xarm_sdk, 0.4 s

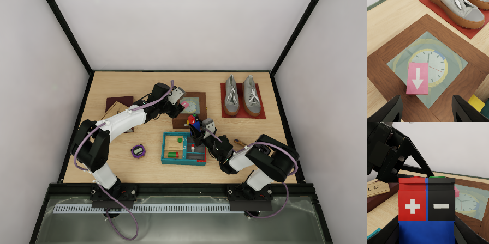R 274 -61 164, 82 57 -2, 57 -82 -10, 42. L 374 13 171, 51 -56 -65, -73 -69 2, 50. Camera -179 -1 961, 50 -1 -86, 0 -100 1
right.set_servo_cartesian([273.6, -61.4, 164.4, -101.7, -84.3, -43.5])
right.set_gripper_position(387)
left.set_servo_cartesian([374.2, 12.7, 170.7, 178.3, -49.1, -45.4])
left.set_gripper_position(459)

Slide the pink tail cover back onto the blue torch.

right.set_gripper_position(0)
left.set_servo_cartesian([389.4, 16.1, 151.5, 178.7, -48.8, -45.3])
left.set_gripper_position(463)
